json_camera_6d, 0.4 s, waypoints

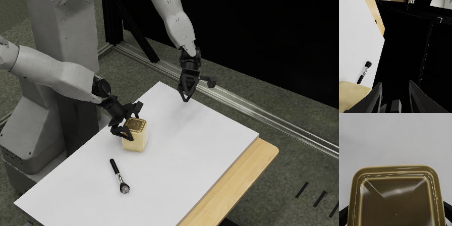R -131 66 2082, 57 69 44, -29 67 -68, 82. L 65 -61 2063, -9 80 -59, 17 -58 -80, 36. Base. Camera 1581, 0 -71 -70
{"right": {"position": [-0.131, 0.066, 2.082], "rotation": [0.769, -0.260, -0.584, -0.288, 0.674, -0.680], "gripper": 0.082}, "left": {"position": [0.065, -0.061, 2.063], "rotation": [0.982, 0.170, 0.082, 0.167, -0.577, -0.800], "gripper": 0.036}, "base": [0.000, 0.000, 0.000]}

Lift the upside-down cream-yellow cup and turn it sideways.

{"right": {"position": [-0.127, 0.063, 2.081], "rotation": [0.766, -0.262, -0.587, -0.289, 0.675, -0.679], "gripper": 0.090}, "left": {"position": [0.065, -0.061, 2.063], "rotation": [0.982, 0.172, 0.081, 0.167, -0.576, -0.800], "gripper": 0.036}, "base": [0.000, 0.000, 0.000]}
